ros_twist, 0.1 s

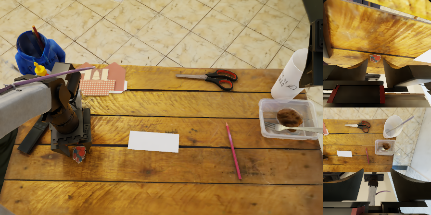R 274 -308 308, 47 1 -88, -1 -100 -1, 87. L 247 215 15, -1 -1 -100, 17 -99 0, 50. Camera 12 0 698, 47 -2 -88, -1 -100 1

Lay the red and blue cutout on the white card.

right_twist: {linear: {x: 0.000, y: 0.000, z: 0.000}, angular: {x: 0.00, y: 0.00, z: 0.00}}
right_gripper: {position: 0.087}
left_twist: {linear: {x: -0.004, y: 0.000, z: -0.004}, angular: {x: 0.00, y: 0.00, z: 0.00}}
left_gripper: {position: 0.050}
